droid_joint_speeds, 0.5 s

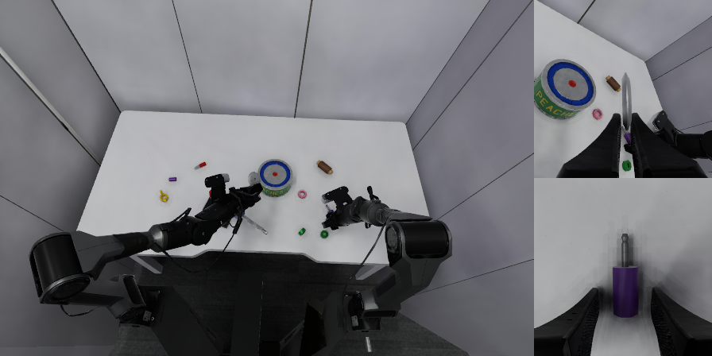R joints 3 99 -34 25 16 -46, 284 -267 14, 25 12 -96, 44 -90 0, 43. L joints -55 83 -39 -38 -23 -17, 282 -1 226, 69 -62 -37, -21 -67 71, 6. Camera -89 -22 936, 50 -1 -87, 2 -100 2

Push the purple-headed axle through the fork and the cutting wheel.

[0.00, 0.00, 0.00, -0.01, -0.03, 0.01, 0.62, 0.00, 0.00, 0.00, 0.00, 0.00, 0.00, 1.00]
